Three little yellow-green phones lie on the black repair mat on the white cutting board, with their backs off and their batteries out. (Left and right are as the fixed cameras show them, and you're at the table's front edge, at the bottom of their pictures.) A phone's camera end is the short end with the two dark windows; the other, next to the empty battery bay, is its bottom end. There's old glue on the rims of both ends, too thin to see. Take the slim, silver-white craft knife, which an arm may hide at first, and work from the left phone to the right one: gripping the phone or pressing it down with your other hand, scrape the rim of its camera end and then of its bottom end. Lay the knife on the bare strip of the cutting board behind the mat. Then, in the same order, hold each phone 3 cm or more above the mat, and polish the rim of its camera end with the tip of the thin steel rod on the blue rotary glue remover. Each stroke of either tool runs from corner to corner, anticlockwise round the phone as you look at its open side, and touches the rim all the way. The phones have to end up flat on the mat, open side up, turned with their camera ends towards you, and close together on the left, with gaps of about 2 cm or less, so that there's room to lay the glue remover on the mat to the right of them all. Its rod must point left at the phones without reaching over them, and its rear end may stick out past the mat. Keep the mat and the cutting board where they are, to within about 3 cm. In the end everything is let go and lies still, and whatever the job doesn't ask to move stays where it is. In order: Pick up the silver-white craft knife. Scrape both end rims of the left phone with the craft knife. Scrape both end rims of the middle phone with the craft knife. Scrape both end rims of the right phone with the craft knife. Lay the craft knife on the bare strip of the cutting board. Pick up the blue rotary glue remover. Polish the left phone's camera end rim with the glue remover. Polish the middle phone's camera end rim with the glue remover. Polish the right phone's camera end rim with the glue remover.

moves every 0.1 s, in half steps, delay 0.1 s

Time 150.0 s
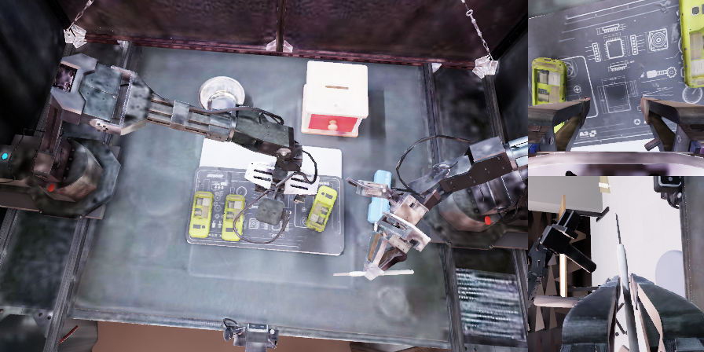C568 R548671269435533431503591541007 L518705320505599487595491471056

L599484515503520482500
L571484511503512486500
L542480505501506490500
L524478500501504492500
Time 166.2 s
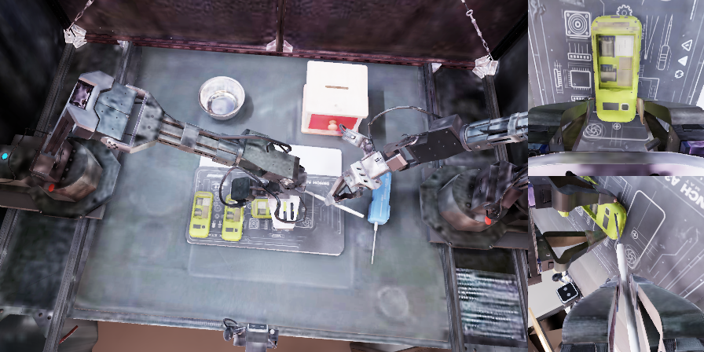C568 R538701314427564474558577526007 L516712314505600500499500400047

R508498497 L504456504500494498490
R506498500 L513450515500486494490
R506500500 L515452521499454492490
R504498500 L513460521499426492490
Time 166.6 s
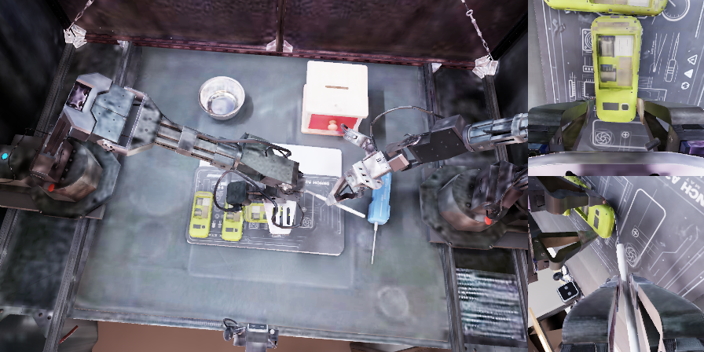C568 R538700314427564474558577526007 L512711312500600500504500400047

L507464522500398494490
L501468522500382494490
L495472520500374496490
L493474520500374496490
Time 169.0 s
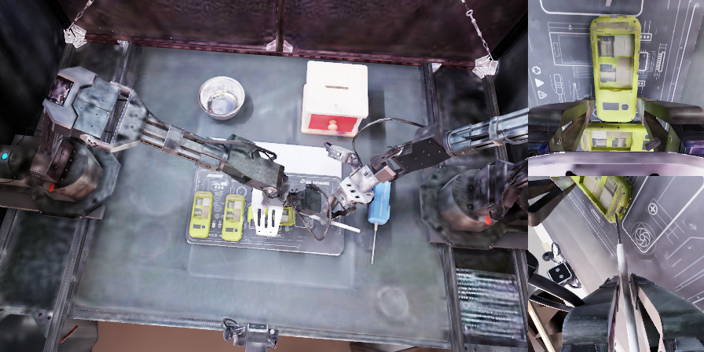C568 R535704303434565463557576532007 L499712310492600499503502600047

R491496493 L516502527502494496490
R494496494 L516500527502494496490
R494496494 L516500525502496496490
R498500496 L516500527502494496490
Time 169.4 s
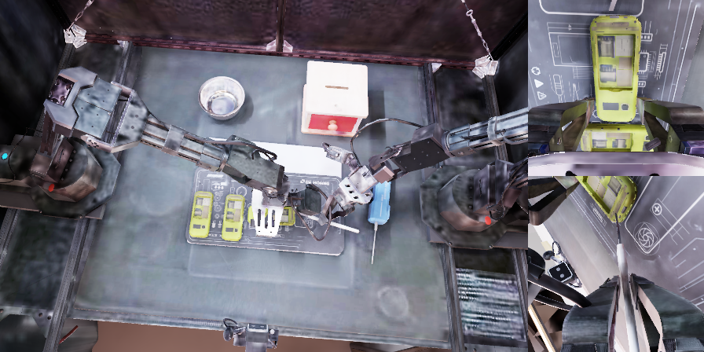C568 R534703303434565462556576533007 L499712310492600499503502600047

L514500525502494496490
L516500523500494496490
L514500523502496496490
L514500523502496496490
R498500498 L511500517502496496490
R498500496 L509500511502494496490
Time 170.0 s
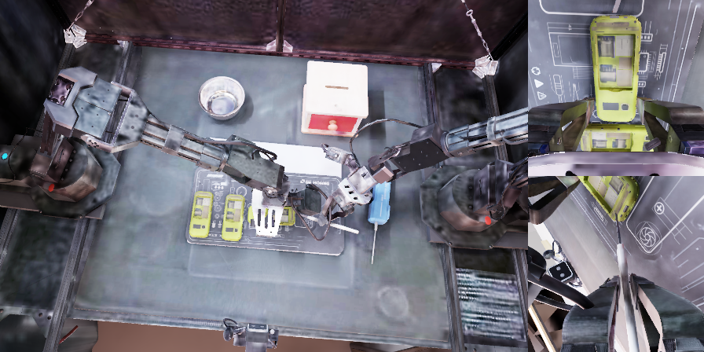C568 R534703302434565462556576533007 L499712310492600499503502600047

R497504488502496500494 L504500506
R495506482502494500494 L502500500
R495506482500492498494
R495506486 L502500504
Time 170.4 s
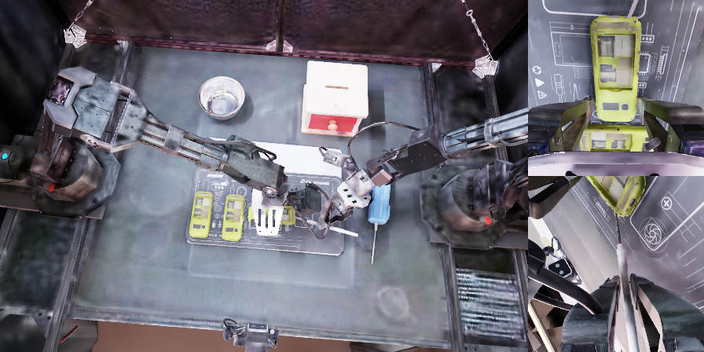C568 R533704300435565461555576535007 L500712310493600499501501600047

R495504492 L502500504
R498504496
R498504500
R500508502502498498494 L502500504
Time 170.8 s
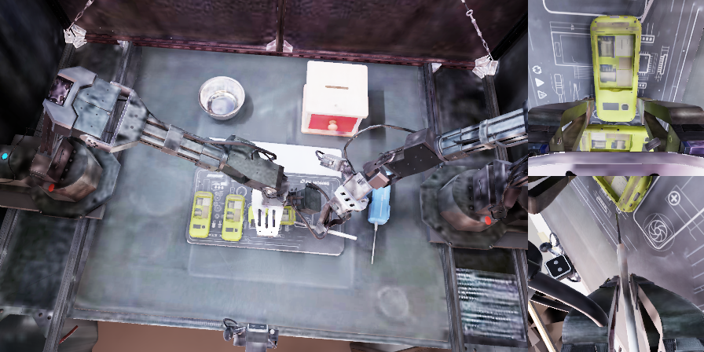C568 R532705298436565459555576536007 L500712310493600499501501600047

R500508502
R500508502500500496494 L502500504
R500508502 L502500504
R500508502
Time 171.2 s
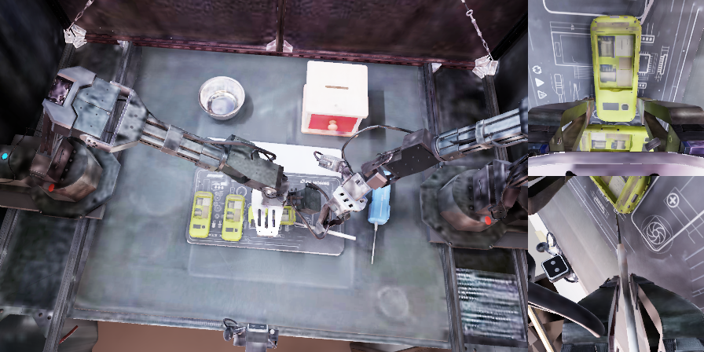C568 R532705298437566459555575537007 L500712310493600499501501600047

R502508502 L502498504
R504508502
R504506502 L502500504
R506506502 L502500504
R506506502 L502500504
R506506502 L502500504
R506506502 L500500504
R506506502
R504504500 L502498504
R504506502 L502500504
R504504504 L502498504
R506502504 L500500504
R506502506 L502498504
R509502509500504500494 L502498504
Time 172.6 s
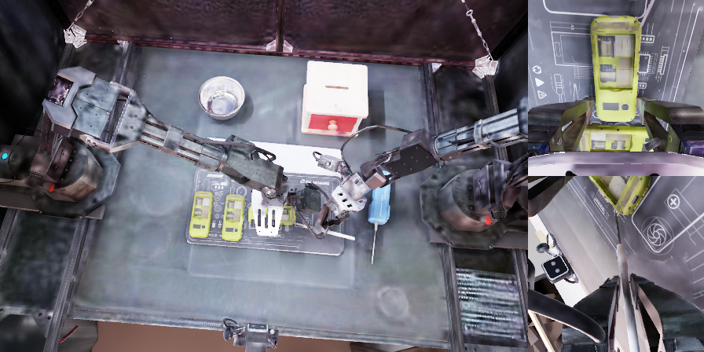C568 R532706298437566459555575536007 L500712310494600499501501600047

R509502511 L502498504
R505500516500506500494 L500500504
R503500518500506498494 L502498504
R503502520500508498494 L502498504
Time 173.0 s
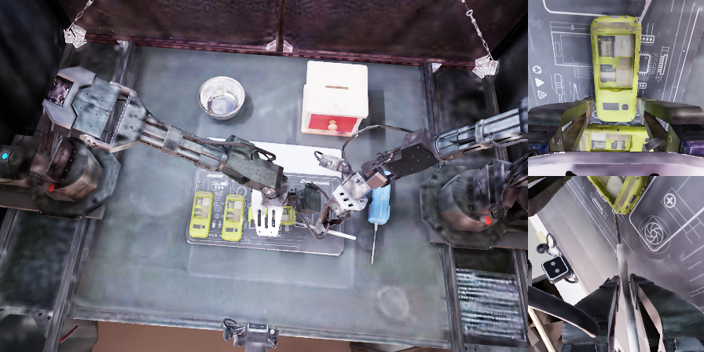C568 R532706299437566459556575536007 L500712310494600499501501600047

R503502522500508500494 L500500504
R502502524500508500494 L502498506
R502502524500508500494 L502500504
R501502522502508500494 L502500504
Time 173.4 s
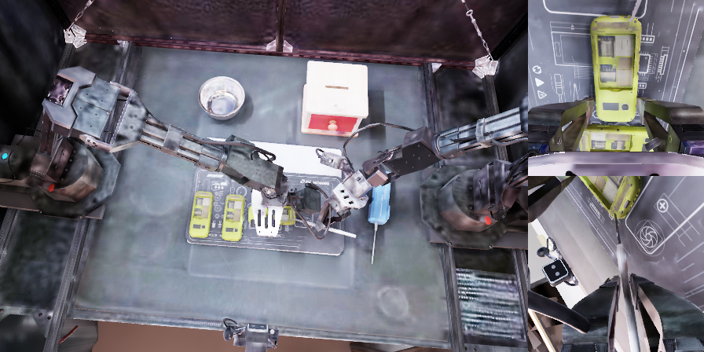C568 R532706301436566460557575534007 L500712310494600499501501600047

R501502520502506500494 L502500504
R503502522502506500494 L502500504
R502502524500508500494 L502500504
R501500522500508500494 L502500504
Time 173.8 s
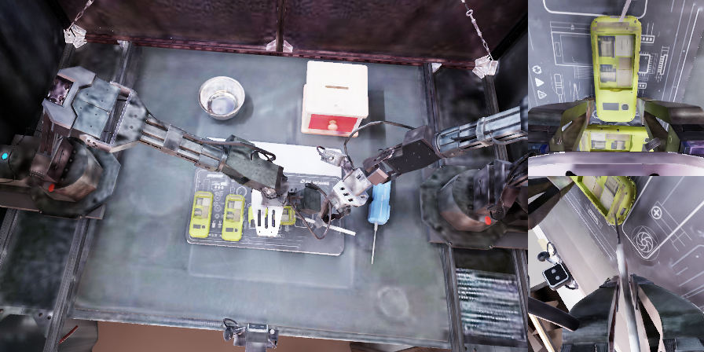C568 R532706302436566462557575533007 L500712310494600499501501600046

R501500522500508500494 L502498504
R501500520500506500494 L502500504
R501500522500508500494 L502500504
R501500522500508500494 L502500504
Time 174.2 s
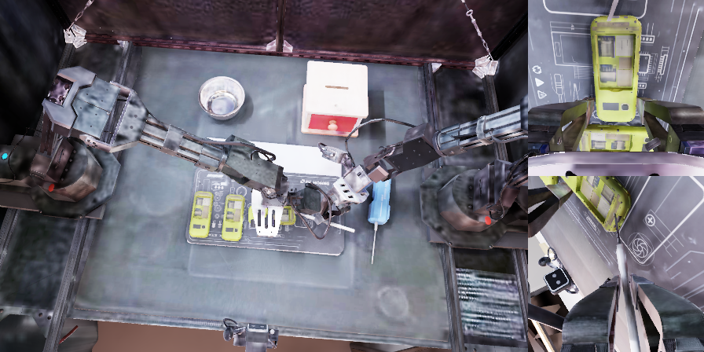C568 R532706304435566463558575532007 L500712310494600499501501600046

R499498520500508500494 L502500504
R499500522500508500494 L502498504
R501500522500506500494 L502500504
R499498522500508500494 L502500504
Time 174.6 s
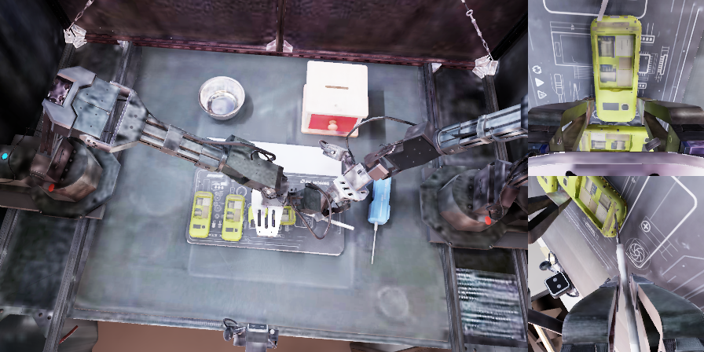C568 R532706306434567464559575531007 L500712310494600499501501600046

R499498522500508500494 L502500504
R499498520500508500494 L502500504
R499498522500508500494 L502498504
R499498520500506500494 L502500504
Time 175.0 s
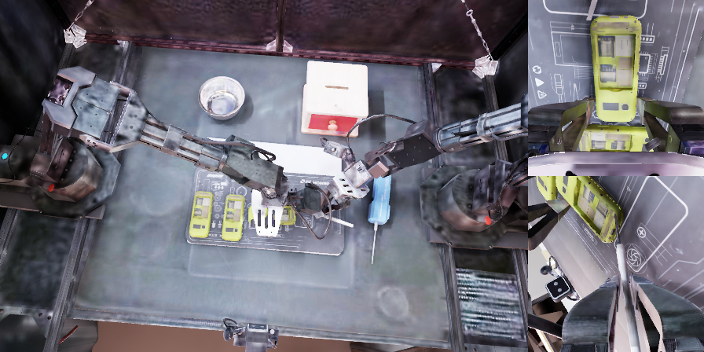C568 R532706308434567466560574530007 L500712310494600499501501600046

R499494518500506502494 L502498504
R501490514500504504494 L500500504
R509472507503504510494
R512454505505502516494 L502498504
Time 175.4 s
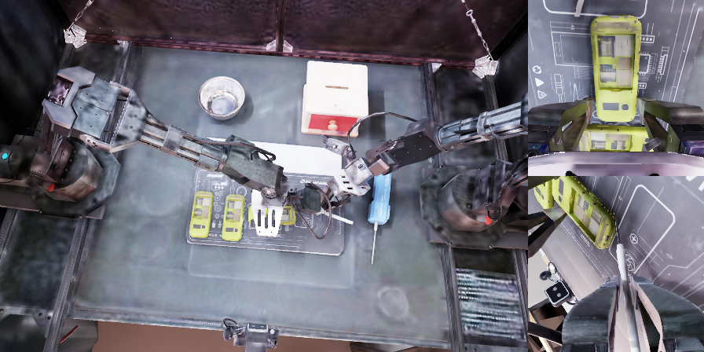C568 R533706310433567468561574528007 L500712310494600499501501600046

R515448511517496519494 L502498504
R519452519531488520494 L502496504
R524460536557474520494 L502482504
R529468548577462519494 L500470504
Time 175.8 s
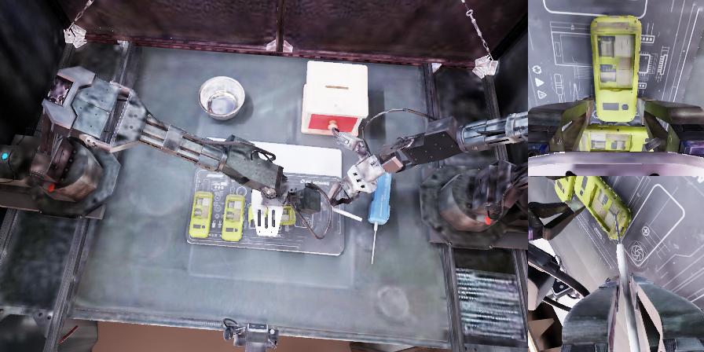C568 R536699311429565473552574541007 L500712310494600499501501600046

R532472558591456516494 L502460502
R534474560599454515494 L506452502500494496490
R534474560599454513494 L514456495499468492490
R532474558597456512494 L519462487499446490490
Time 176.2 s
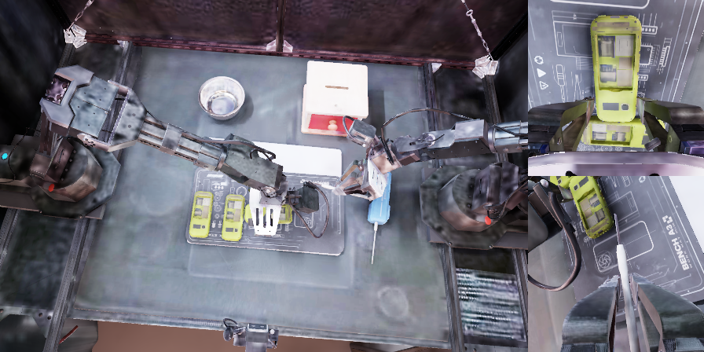C568 R542695321428569491529542586007 L498711311491600500496500600047

R525480542575466507494 L521470479499412490490
R518484529554474504494 L524470472499390490490
R509492513530486502494 L524470466499378490490
R502494506512494501494 L524472466499376492490
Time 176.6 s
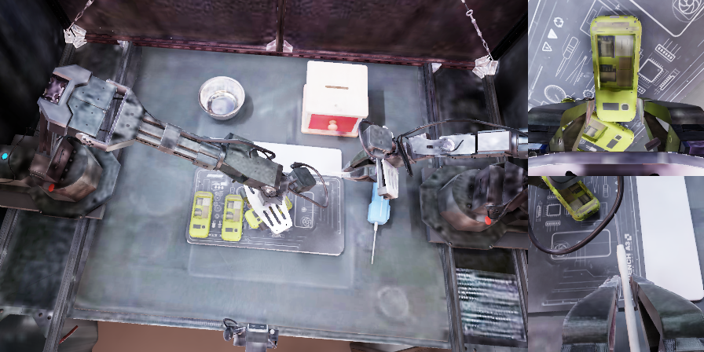C568 R547692329426567507508499600007 L499710308493600497432498574046

L524472466499386492490
L522472468500394494490
L518474477498426494490
L517476483498456494490
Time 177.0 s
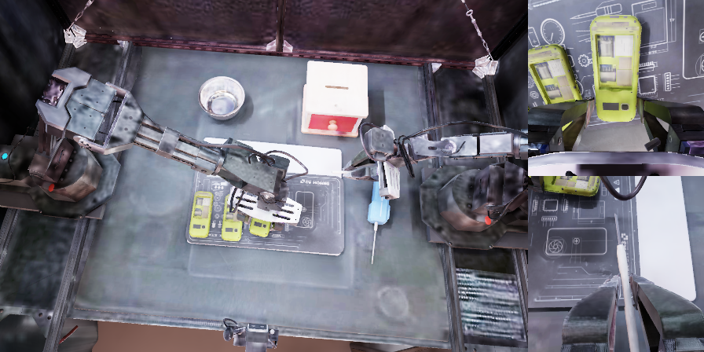C568 R547692329426567507507497600007 L501709303496600495401497515047

L515484491498480494490
L512492495500492494490
L512500495500498494490
L508512495
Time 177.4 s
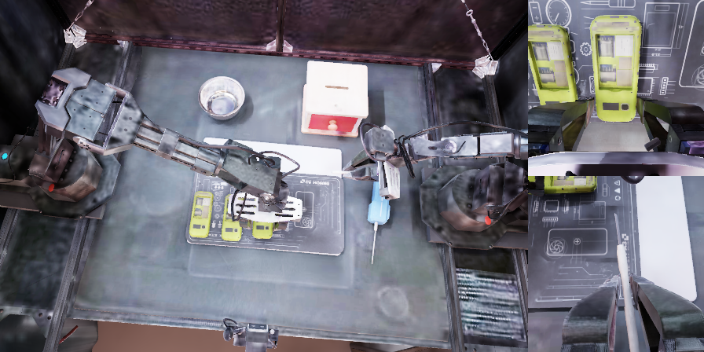C568 R547692329426566507507498600007 L502709302499600494400499505047

L502516498
L500514498
L498506498
hold
